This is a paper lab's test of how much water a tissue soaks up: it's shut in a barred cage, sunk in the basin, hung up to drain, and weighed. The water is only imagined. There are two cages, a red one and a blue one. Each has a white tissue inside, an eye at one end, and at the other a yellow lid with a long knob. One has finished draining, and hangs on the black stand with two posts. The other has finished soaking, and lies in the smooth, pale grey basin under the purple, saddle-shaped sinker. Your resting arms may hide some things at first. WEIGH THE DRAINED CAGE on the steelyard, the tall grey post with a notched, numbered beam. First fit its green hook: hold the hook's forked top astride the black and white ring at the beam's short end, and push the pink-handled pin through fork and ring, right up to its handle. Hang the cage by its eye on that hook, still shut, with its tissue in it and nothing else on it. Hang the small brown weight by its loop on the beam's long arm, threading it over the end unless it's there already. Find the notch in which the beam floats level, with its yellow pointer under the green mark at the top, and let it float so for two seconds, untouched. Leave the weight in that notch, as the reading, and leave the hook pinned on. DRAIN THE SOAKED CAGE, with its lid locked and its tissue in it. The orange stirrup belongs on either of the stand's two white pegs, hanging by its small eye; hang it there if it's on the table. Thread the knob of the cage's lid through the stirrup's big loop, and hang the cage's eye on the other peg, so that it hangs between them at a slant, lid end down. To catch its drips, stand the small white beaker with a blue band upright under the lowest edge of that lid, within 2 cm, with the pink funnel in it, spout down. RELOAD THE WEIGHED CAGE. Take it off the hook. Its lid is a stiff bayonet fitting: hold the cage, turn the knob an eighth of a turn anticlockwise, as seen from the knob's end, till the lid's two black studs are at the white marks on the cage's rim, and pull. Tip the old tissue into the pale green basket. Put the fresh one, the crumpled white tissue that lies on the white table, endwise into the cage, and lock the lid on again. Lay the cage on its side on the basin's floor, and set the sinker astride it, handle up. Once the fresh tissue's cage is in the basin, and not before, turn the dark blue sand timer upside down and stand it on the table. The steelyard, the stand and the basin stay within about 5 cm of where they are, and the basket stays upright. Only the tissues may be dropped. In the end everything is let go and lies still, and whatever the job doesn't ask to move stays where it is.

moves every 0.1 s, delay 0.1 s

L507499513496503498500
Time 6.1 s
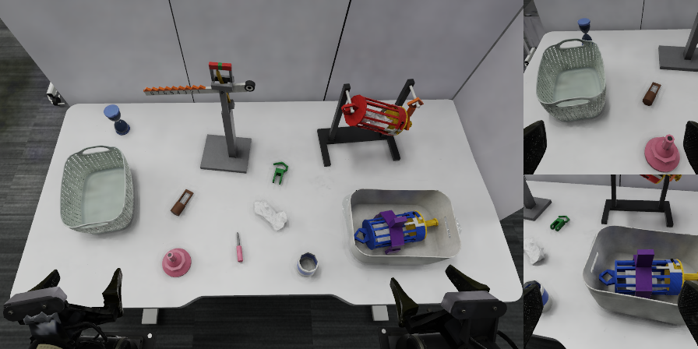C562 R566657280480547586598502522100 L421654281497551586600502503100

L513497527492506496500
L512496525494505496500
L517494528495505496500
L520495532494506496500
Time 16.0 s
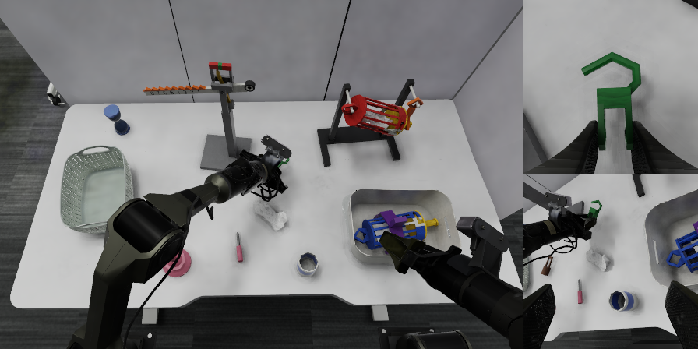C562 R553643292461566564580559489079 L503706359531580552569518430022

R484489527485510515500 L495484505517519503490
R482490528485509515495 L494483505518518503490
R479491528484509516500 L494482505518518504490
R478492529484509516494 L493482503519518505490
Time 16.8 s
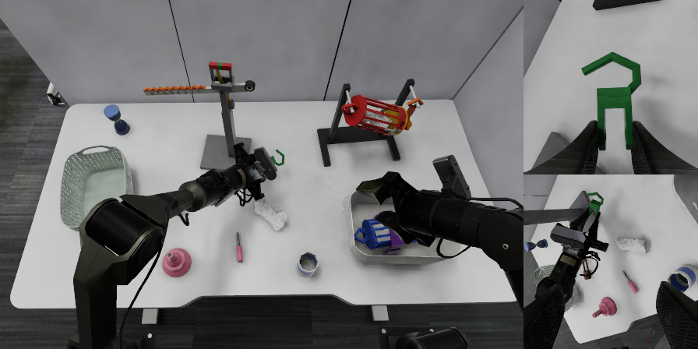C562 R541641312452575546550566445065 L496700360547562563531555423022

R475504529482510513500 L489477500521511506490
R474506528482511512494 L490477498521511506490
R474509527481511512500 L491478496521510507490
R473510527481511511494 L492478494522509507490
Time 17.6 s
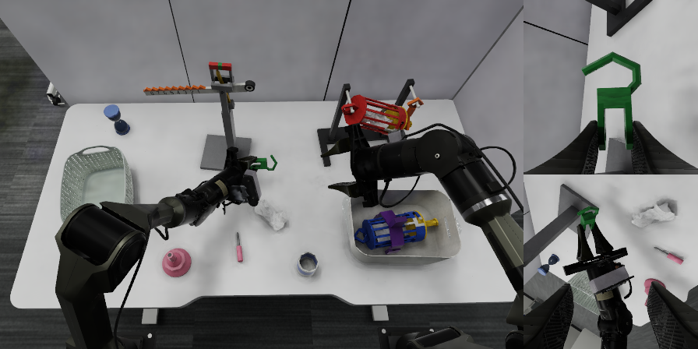C562 R526651331445579526518541411051 L491691355554541573501587451022

R472520523480512509500 L501479488523507509490
R471522522479512508495 L504479486522507509490
R471524522479512508500 L505479485522507509490
R471526520479512507494 L505480485521506508490
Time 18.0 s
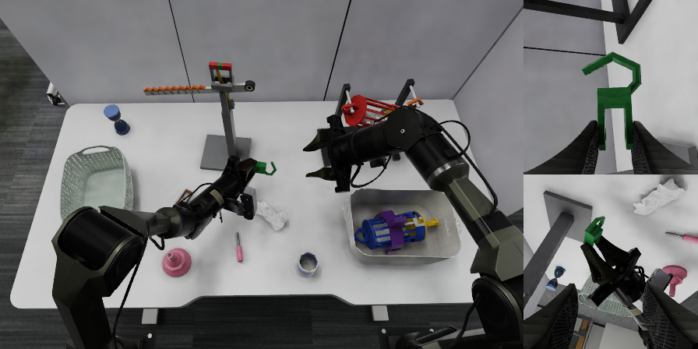C562 R518658338442580517504524403046 L491687351557531576488595470022

R471527517479511506495 L504482486520506507490
R479518510486508504500 L503485491514504504490
R482516507487507504500 L502488496508502501490
R483515507488506504500 L502492499504500500490
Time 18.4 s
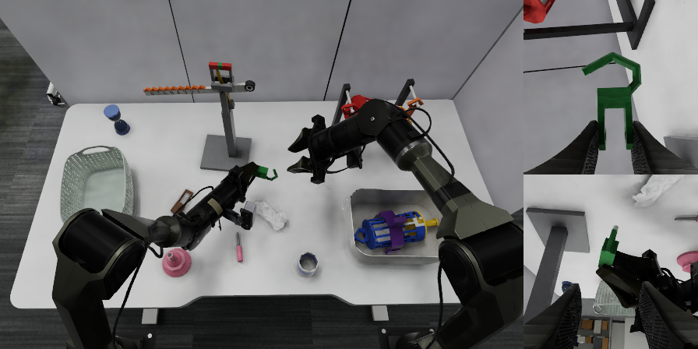C562 R512666343441580510491506401042 L492684348560523577480597486022

R482516507488506504500 L502493499
R485514505490505503500 L502494499
R487511502492504502494 L501494500
R488508502493503502494 L501495500
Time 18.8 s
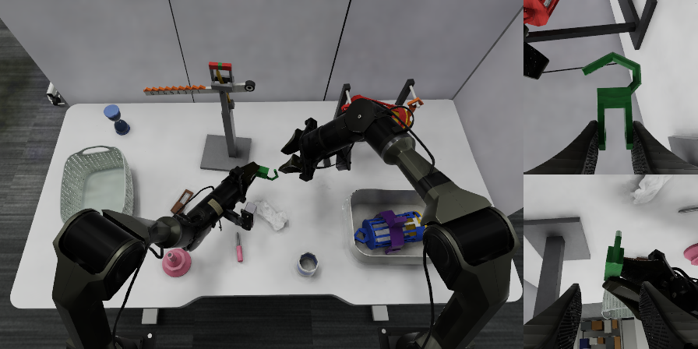C562 R508672346440579505484495401037 L493683348560522577480597488022

R489506502494503502500 L500496500
R490506502494503502500
R491506501494502502500
R491506501495502502500
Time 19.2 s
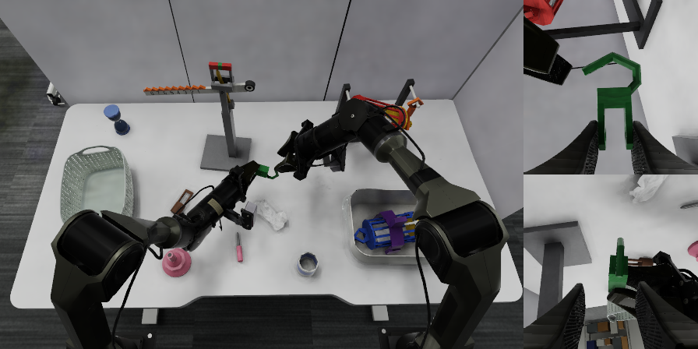C562 R506675347439579504481490402036 L493682348559521578481597488022

R491506500495502502500
R492503499496501502500
R493501499497500502500
R494499499
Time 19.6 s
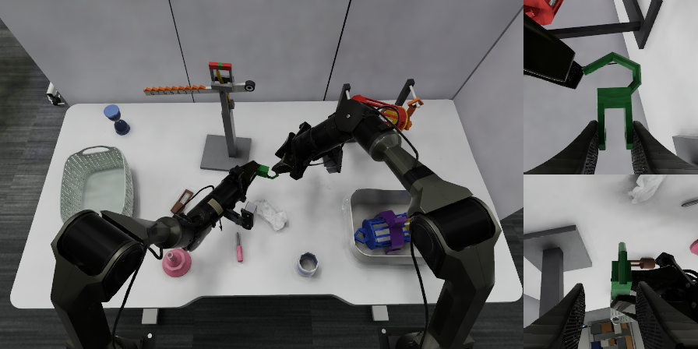C562 R505677348439579502479487403036 L493682348559521578481597488022

R495498498
R496498497
R496499497
R496499497
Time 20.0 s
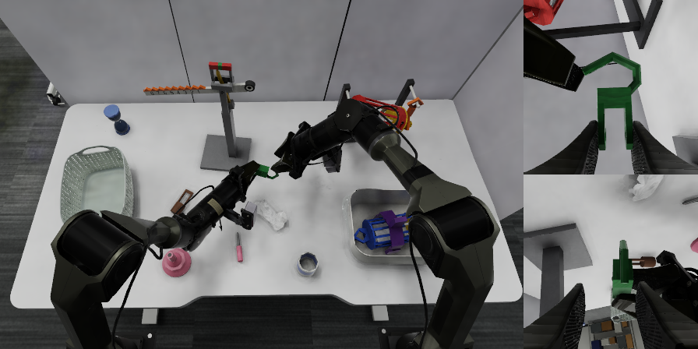C562 R505676348438578502479486403036 L493682348559521578481597488022

R497500498
hold
hold
hold
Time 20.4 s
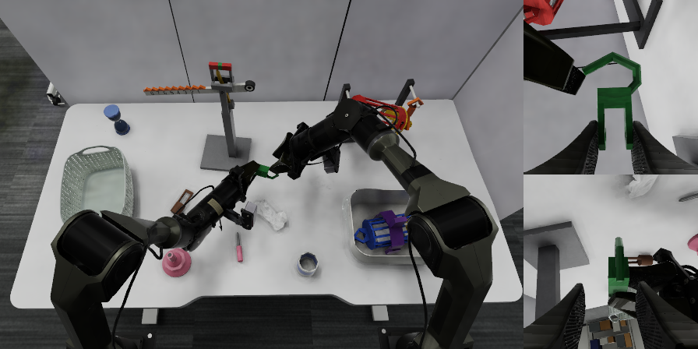C562 R504676347438578501480485403036 L493682348559521578481597488022

hold
R496505498499501499500
R492510495497501499500
R490513495
R490514497
R492514499
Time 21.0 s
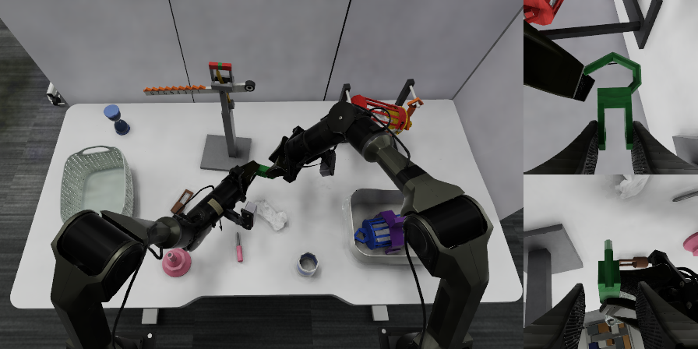C562 R501679345438578498481482403036 L493682348559521578481597488022

R496511501
R497511501
R497510501
R496511501
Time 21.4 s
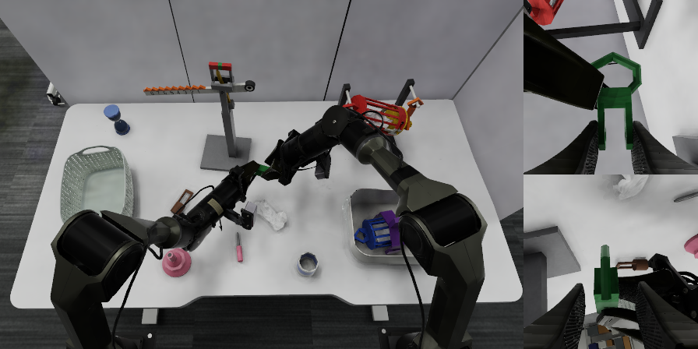C562 R499681345438578498480482404036 L493682348559521578481597488022

R496511501
R496510501
R498508501
R500506501
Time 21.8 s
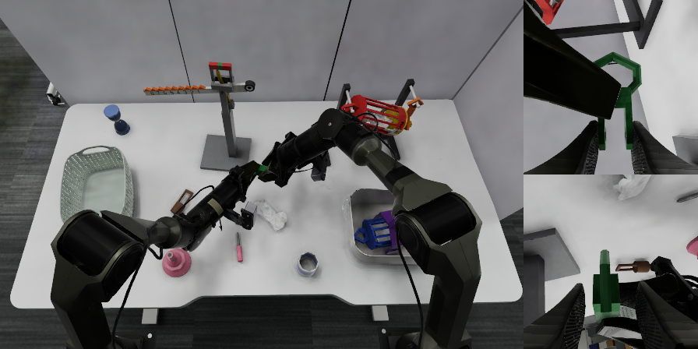C562 R497683345438579498480482404036 L493682348559521578481597488022

R501505501
R501505501
R501504501500500500495
R500503500500500500495
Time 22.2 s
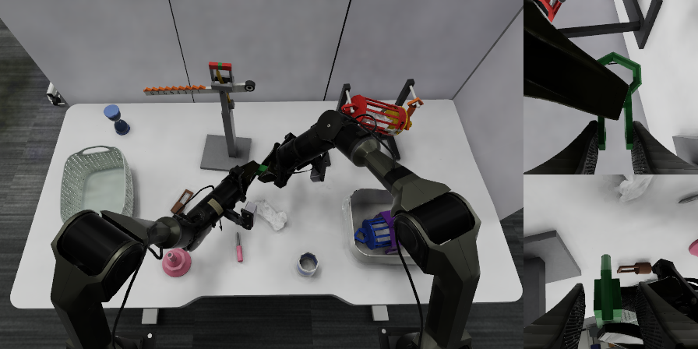C562 R497684345438579498479482404033 L493682348559521578481597488022

R500502500500500500466
R500501500500500500468
R500500499499500500482
R500500499499500500483
